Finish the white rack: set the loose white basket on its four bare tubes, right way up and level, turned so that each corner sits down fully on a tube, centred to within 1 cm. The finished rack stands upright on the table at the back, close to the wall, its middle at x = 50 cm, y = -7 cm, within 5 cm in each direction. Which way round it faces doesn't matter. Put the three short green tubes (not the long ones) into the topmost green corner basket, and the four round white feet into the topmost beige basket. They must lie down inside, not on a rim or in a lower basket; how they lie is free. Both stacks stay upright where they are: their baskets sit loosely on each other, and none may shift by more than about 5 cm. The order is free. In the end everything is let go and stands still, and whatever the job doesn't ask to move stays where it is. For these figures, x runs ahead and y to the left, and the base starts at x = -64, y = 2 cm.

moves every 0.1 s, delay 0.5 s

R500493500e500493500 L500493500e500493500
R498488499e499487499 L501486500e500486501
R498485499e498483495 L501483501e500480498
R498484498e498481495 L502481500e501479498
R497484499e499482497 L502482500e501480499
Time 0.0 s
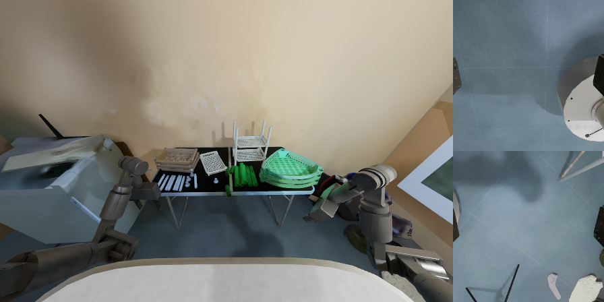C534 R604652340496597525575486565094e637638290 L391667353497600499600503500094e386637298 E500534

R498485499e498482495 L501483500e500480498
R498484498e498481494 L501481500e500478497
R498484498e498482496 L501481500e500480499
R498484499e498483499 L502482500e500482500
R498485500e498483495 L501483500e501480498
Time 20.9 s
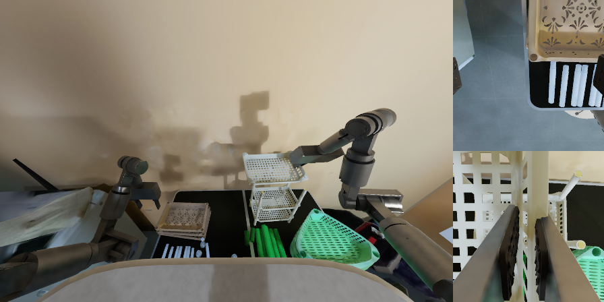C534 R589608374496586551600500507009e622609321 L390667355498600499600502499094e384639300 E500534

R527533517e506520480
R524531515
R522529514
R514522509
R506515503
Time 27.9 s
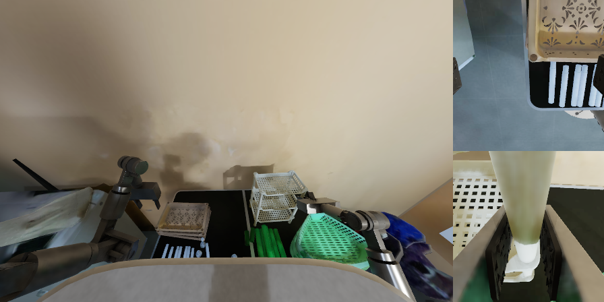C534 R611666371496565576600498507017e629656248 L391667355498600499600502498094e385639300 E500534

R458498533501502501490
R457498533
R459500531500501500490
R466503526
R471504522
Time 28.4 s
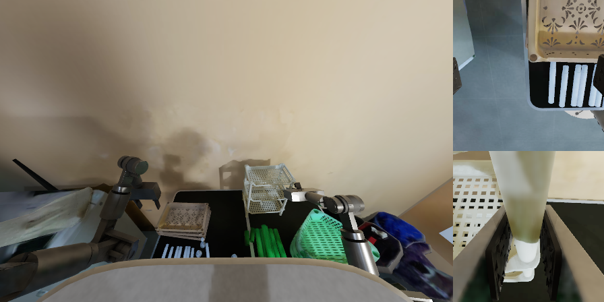C534 R594662386498565576600499504017e616656265 L391667355498600499600502498094e385639300 E500534

R484510512
R492513506
R497516502
R499516500
R500509500
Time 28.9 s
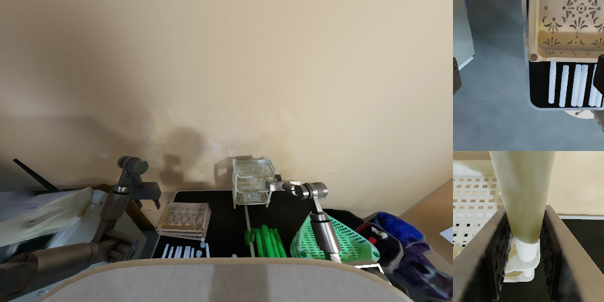C534 R575664401499565576600499503017e601654277 L391667355498600499600502499094e384639300 E500534

R500502500
hold
hold
R500500500500501500536 L510507493500500500460
R500500500500501500536 L521515486500500500460
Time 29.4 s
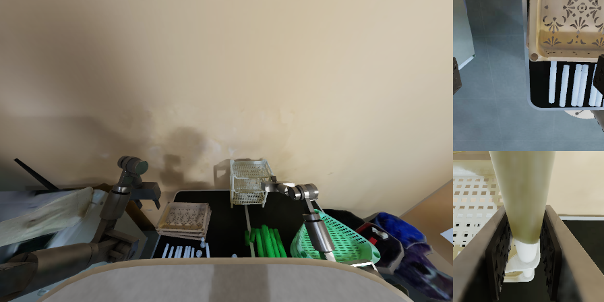C534 R573670403498564577600500502017e599654276 L391667355498600499600502498094e385639300 E500534

R501491489500500500524 L534525477500500500460
R501481478 L542531471500500499473
R500474468 L546534468500501499487
R501469463 L545534468
R501474468 L546534468
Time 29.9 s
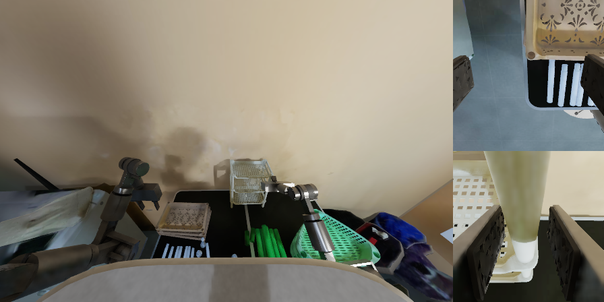C534 R573670403499564577600499502051e599655275 L395670352498600499600502498059e388642296 E500534

R501479474 L547534467
R501490486 L547534467
R500497497 L547534467500500499500
L545534468e511510465
L545534468e508508469
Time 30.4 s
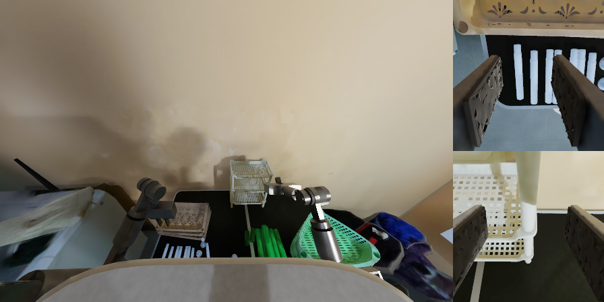C534 R573657387499564577600500502052e599656272 L418687337498600500600502498033e400653279 E500534

L545533468
L543532468500500499500
L534525475
L525518482e498502493
L512508492e493501502
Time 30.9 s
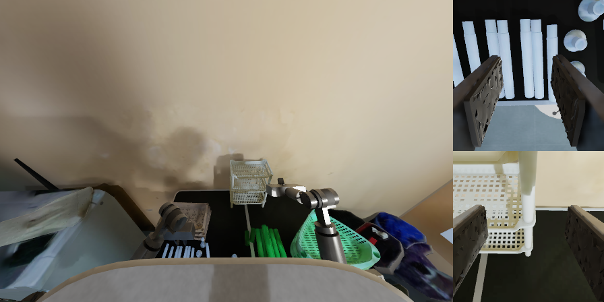C534 R573654384499564577600500502052e599656271 L443705320499600500600501499033e410660261 E500534

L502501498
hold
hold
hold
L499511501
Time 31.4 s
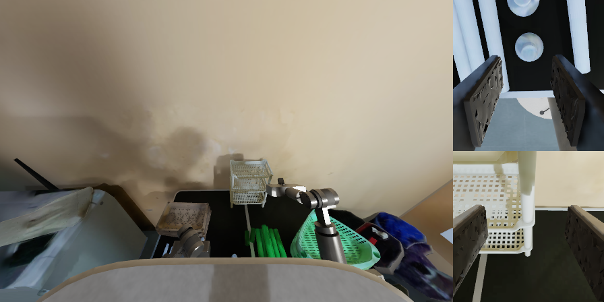C534 R573654384499564577600500502052e599656271 L460717308500600500600500499033e414662251 E500534

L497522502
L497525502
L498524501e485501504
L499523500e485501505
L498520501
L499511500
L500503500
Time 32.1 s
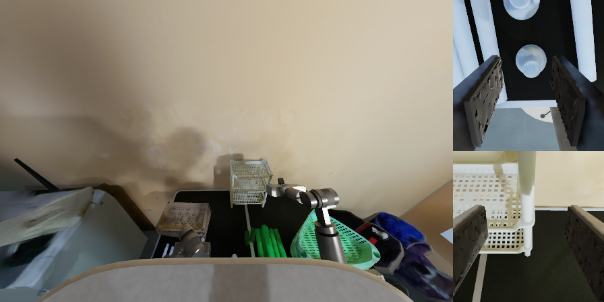C534 R573654384499564577600500502052e599656271 L458723310500600501600500499033e411662251 E500534

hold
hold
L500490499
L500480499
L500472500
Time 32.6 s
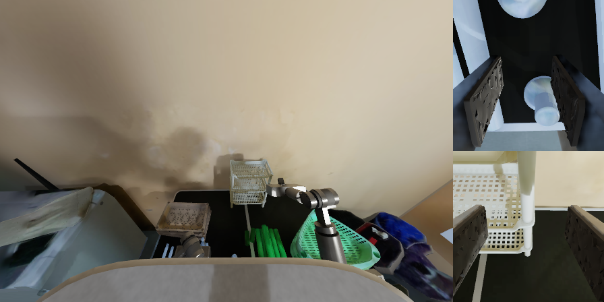C534 R573654384499564577600500502052e599656271 L458731310500600500600500498033e407662252 E500534

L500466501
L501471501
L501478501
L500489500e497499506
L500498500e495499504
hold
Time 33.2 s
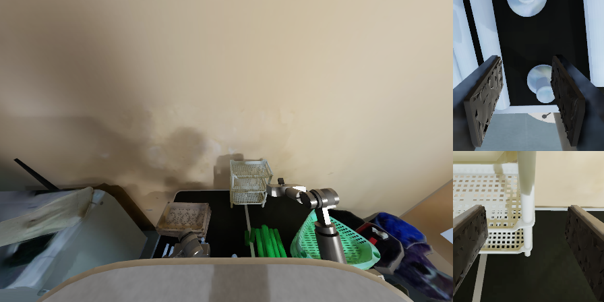C534 R573654384499564577600500502052e599656271 L457721310500600500600500499033e408662253 E500534

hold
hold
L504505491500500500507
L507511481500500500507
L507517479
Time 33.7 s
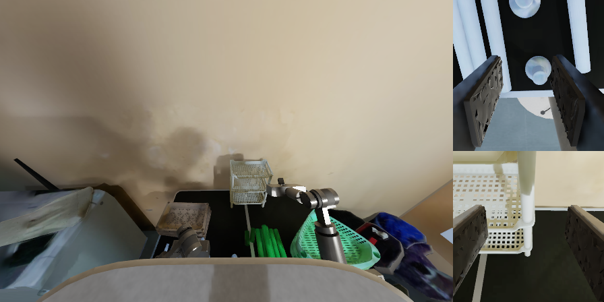C534 R573654384499564577600500502052e599656271 L458715310500600500600500499033e409662255 E500534

L505520484
L502522491
L500523498
L500522500
L500520500
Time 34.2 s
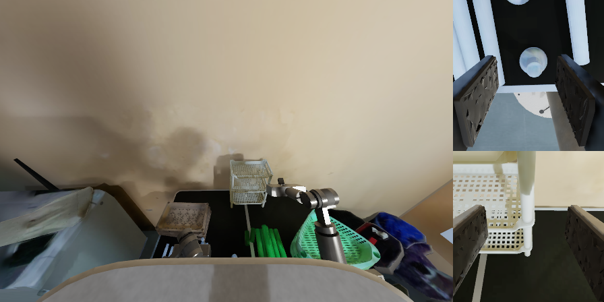C534 R573654384499564577600500502052e599656271 L460719304500600500600500499039e409662252 E500534

L500511500
L500502500
hold
hold
R496507489497500500500 L500500500500500500461
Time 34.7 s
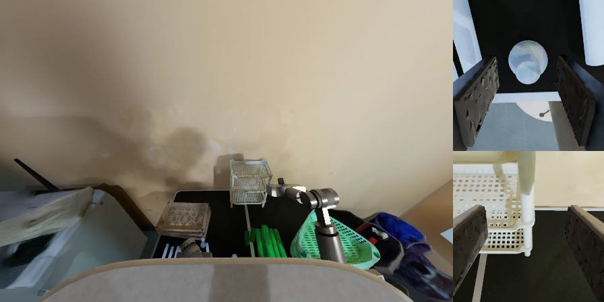C534 R573654384499564577600500502052e599656271 L461731303500600501600500498039e407663248 E500534

R491514479494500500500 L500500500500500500461
R485523467490499500500 L500500500500500500480
R481529458488498499500 L500500500500500500485
R479532454488498499500 L500500500500500500485
R479533452487499499500 L500500500500500500485
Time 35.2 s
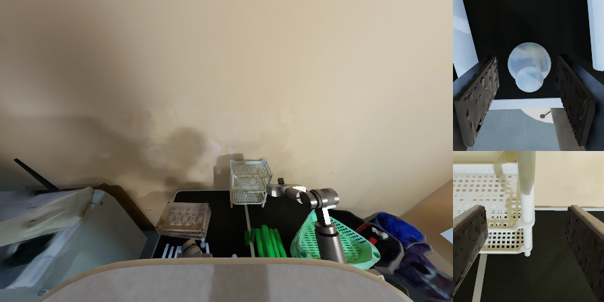C534 R573655382499565576600499502052e598657270 L461731302500600501600500498021e407663248 E500534

R479534452486499499500 L499487502
R479532454487499500500 L499474504
R480532453487499500500 L496464518
R479533452487498499500 L492458531
R479533453487498499500 L490457540
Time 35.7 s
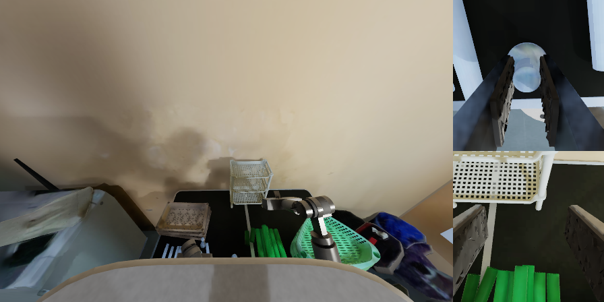C534 R563670361499580560600498504052e593659263 L461731302500600501600500498016e407663249 E500534

R479533452487499499500 L490458543
R479531453487499499500 L490459544
R479532452487498499500 L489459544
R479533452487498499500 L488466549
R479533451486499499500 L487473553e489476552
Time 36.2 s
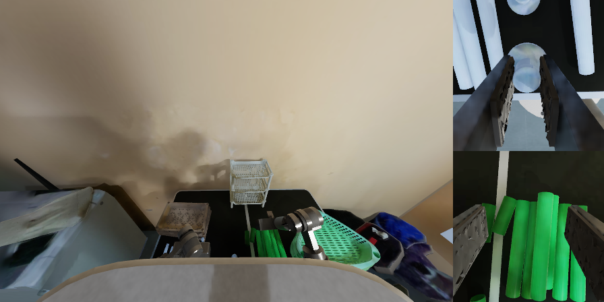C534 R552688336499592539600499507052e586661251 L457714313499600500600501499016e409660259 E500534

R480531454487499500500 L486485556e483475550
R481528457488499500500 L485495557
R486522467491499499500 L488510547
R488516476494499499500 L491524536
R494507488497500500500e504501501 L493529521
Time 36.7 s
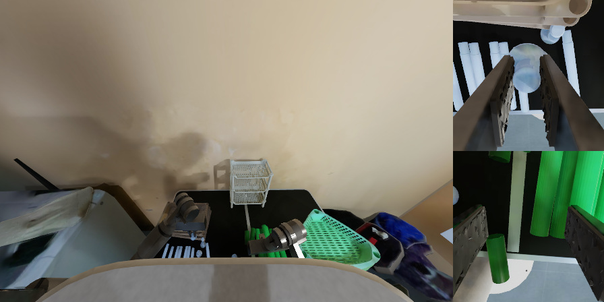C534 R541706310500599515600499509052e580661240 L451695337500600500600500498016e411652281 E500534

R498501496e507502505 L496528511e490498504
L499524504e491499501
L499522502
L500512501500500500525
L500503500500500500525
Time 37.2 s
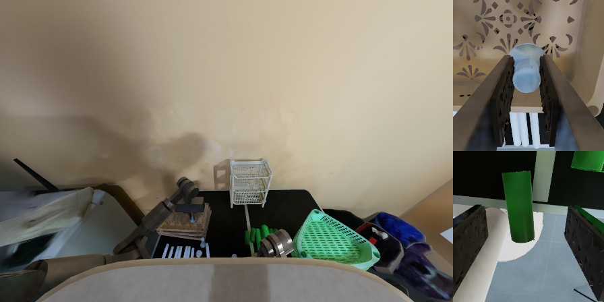C534 R534717294500600500599500511052e576661234 L446703359500600500600500499016e405644296 E500534

L500500500500501500514
hold
hold
hold
hold
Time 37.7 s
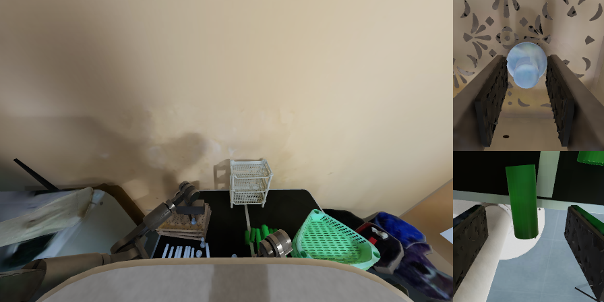C534 R534717294500600500599500511052e577661235 L445711361500600500600500499040e403644297 E500534

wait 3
R498514499500497500500
R497527498500495500500
R498531497500495500500
R498531498500496500500
R498527499
R499524499
R500513499e505501503
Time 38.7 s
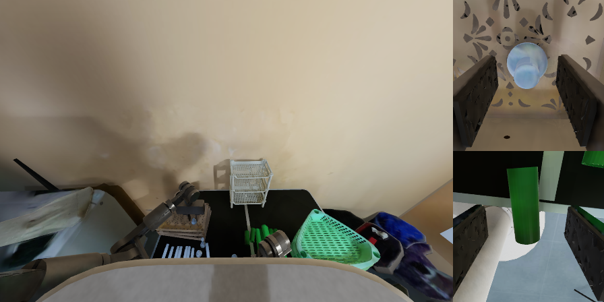C534 R533722294500600501599500514052e578661234 L445711361500600500600500498040e403644297 E500534

R501503500e504501504
hold
hold
hold
R500500500500500500460 L500487499
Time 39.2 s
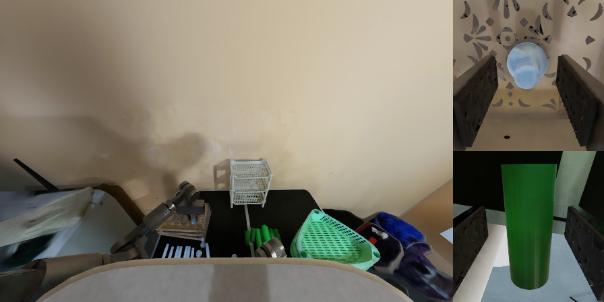C534 R533735293500600500598500518052e581662233 L445711361500600500600500498040e403644297 E500534

R500500500500500500460 L500473499
R500499500500500500466 L504470488
R500499499500500500475 L508471475
R500500500500500500475 L512485458
R500500500500500500475 L516496447
